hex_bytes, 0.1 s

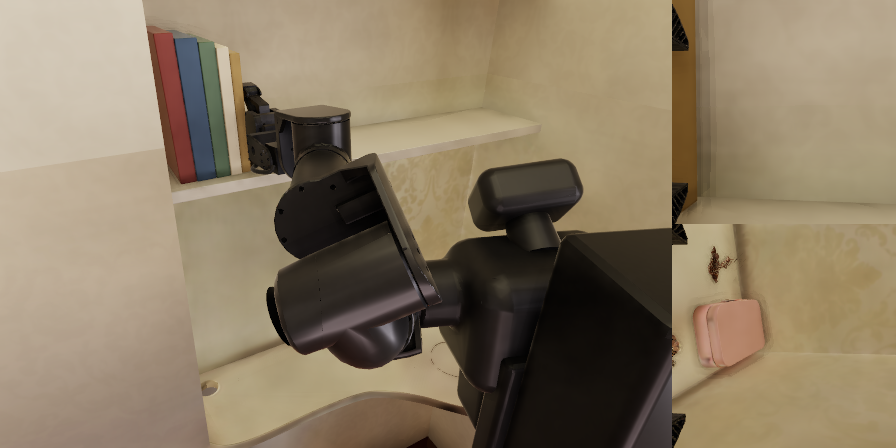R 487 723 849, -27 28 92, 96 2 27, 105. L -184 223 837, -51 0 86, -1 100 -1, 86. Camera 914, 0 48 88, 100 0 0

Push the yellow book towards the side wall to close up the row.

8008008008008008000007D37FF802800800800307
